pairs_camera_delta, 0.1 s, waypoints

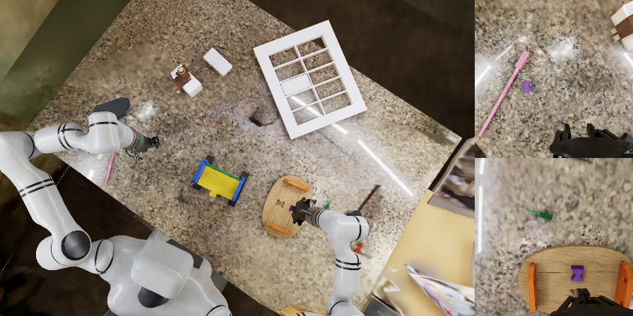R 189 169 1090, -24 0 97, -39 92 -10, 3. L -276 -35 1045, 4 9 100, 95 -31 -1, 32. Camera 1163, 1 -11 -99

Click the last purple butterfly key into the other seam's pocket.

R: position x=+0 y=+0 z=+1 rotation rx=-0.1 ry=+0.0 rz=-0.1 grip=+1 | L: position x=-35 y=-4 z=+18 rotation rx=-0.5 ry=-0.9 rz=-2.8 grip=+1
